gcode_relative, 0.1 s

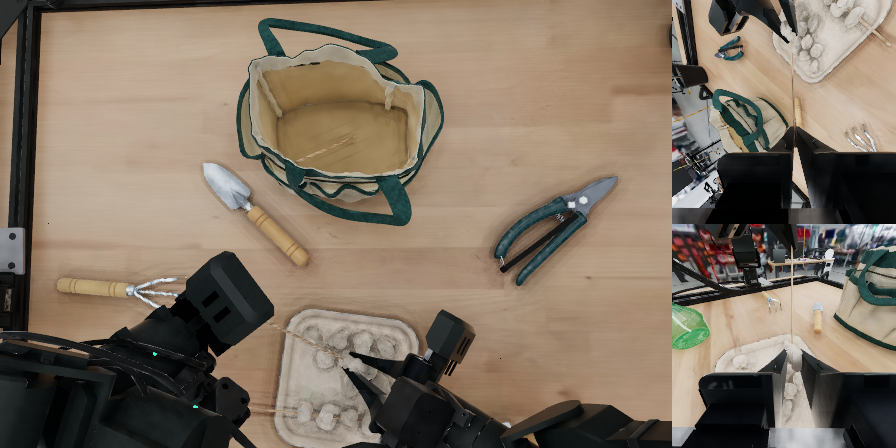R -66 27 64, 45 80 -41, 87 -49 0, 11. L -3 140 155, 38 -37 -85, -48 71 -52, 1. Camera 4 -1 706, 12 8 -99, 0 -100 -8

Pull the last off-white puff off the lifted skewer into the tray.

T1 G91 G1 X-2.1 Y3.4 Z-1.3 A0.0 B0.0 C0.0 S5.0
T2 G91 G1 X0.0 Y0.0 Z0.0 A0.0 B0.0 C0.0 S0.0
